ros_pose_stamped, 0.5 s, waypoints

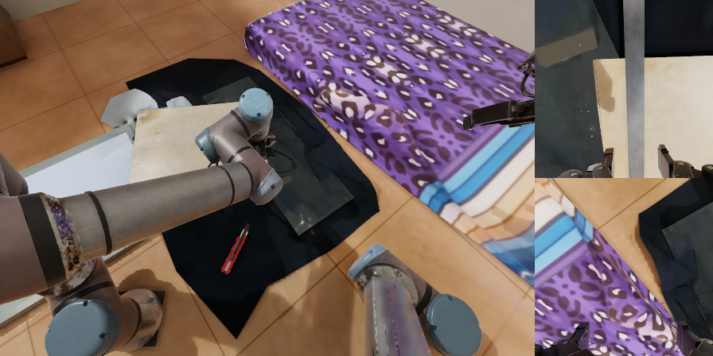R 371 -440 417, 47 -1 -88, -1 100 -1, 88. L 525 44 102, 28 6 -96, -14 99 2, 47. Camera 84 9 758, 44 -2 -90, -1 -100 1
right_pose: {position: {x: 0.3710, y: -0.4397, z: 0.4175}, orientation: {x: -0.006, y: 0.970, z: -0.006, w: 0.242}}
right_gripper: {position: 0.0876}
left_pose: {position: {x: 0.5254, y: 0.0439, z: 0.1017}, orientation: {x: -0.069, y: 0.987, z: 0.021, w: 0.145}}
left_gripper: {position: 0.0466}

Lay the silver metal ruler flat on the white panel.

left_pose: {position: {x: 0.5686, y: 0.0576, z: 0.0266}, orientation: {x: -0.065, y: 0.974, z: 0.050, w: 0.211}}
left_gripper: {position: 0.0475}
